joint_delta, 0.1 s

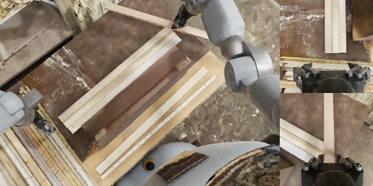R joints -34 74 45 34 -59 -17 -60, 552 -392 71, 24 19 -95, 63 -78 0, 30. L joints -21 -65 130 -72 -74 8 20, 462 244 134, 2 -14 -99, -99 -16 0, 102. Camera 113 60 1246, 22 -14 -97, -54 -84 0

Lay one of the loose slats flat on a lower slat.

R523496465467486567481470 L500500500500500500500501
